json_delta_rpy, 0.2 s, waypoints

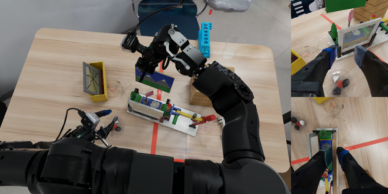R 353 85 249, 9 38 -92, 97 -24 -1, 6. L 201 167 161, 75 -60 -27, -63 -78 -2, 27. Camera -6 22 863, 38 5 -92, 13 -99 0

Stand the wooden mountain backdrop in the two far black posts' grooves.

{"right": {"position": {"x": -5.7, "y": 1.1, "z": -25.1}, "rotation": {"roll": -2.0, "pitch": 0.4, "yaw": 0.5}, "grip": 0.00}, "left": {"position": {"x": 0.5, "y": 1.3, "z": 1.9}, "rotation": {"roll": -0.9, "pitch": -0.4, "yaw": 0.9}}}
